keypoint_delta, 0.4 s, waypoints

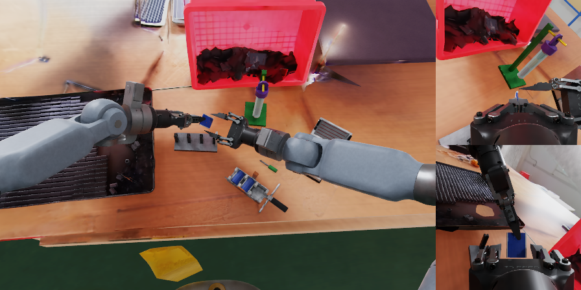R -15 770 437, -78 38 50, 36 -39 85, 49. L -37 761 448, 74 58 35, 66 -52 -53, 3. Camera 901, 1 90 43, 100 -1 0

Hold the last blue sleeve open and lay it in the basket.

R493505506498502498502498505 L500500500497502502503498498
